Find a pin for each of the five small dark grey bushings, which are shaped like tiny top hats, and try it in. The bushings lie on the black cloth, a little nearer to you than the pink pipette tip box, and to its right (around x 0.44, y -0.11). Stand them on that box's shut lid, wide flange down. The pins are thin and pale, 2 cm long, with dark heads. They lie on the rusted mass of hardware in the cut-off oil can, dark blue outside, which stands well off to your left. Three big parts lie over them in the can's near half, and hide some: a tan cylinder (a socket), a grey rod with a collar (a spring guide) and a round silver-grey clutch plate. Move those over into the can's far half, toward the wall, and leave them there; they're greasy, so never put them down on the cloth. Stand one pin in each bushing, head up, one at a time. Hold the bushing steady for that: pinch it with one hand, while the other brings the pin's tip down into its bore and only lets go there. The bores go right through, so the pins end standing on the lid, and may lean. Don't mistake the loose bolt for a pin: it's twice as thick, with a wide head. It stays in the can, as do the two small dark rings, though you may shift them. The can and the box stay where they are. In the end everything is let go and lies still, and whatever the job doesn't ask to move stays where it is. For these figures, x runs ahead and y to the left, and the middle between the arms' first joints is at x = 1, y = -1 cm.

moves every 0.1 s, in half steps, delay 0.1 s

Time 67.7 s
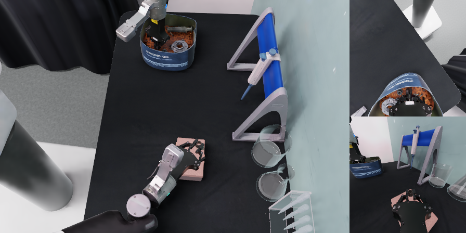C561 R522705340561516577578500438015e423654252 L487703429496600494421500561002e423600453

L500484502
L500468502
L502444498
L502428498
L506450498
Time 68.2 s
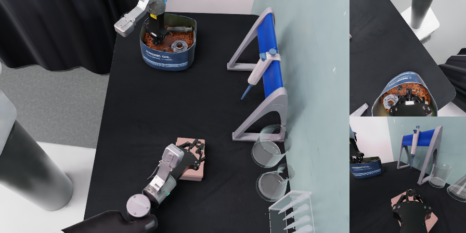C561 R522705340561516577578500438015e423654252 L486696429494600495421499562003e421599454

L508480497
L502496496
L500496498
L500496498
L500496498
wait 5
L507474482490486505499
L513448463481472513499
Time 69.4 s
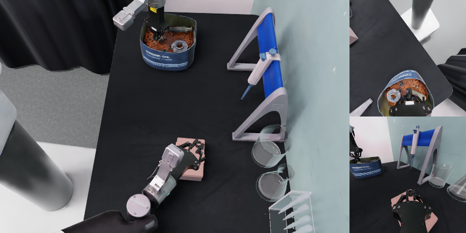C561 R522705340561516577578500438015e423654252 L486691428494600493420500560003e420598454

L530450444475462512499
L535468430471456514499
L531486422469458514499
L532494418467460514499e532498478
L534500410463460509499e527504482
